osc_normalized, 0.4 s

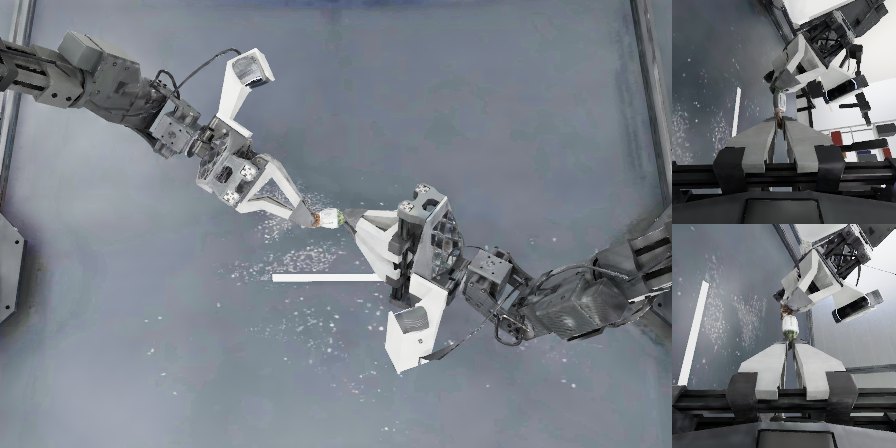R 46 -32 104, 52 81 -26, 44 0 90, 3. L 50 39 105, -53 -81 -24, -43 1 90, 4. Camera -169 -9 788, 29 1 -96, 0 -100 -1

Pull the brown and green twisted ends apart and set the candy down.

[0.000, 0.000, 0.000, 0.000, 0.000, 0.000, 1.00, -0.001, 0.000, 0.002, 0.000, 0.000, 0.000, 1.00]
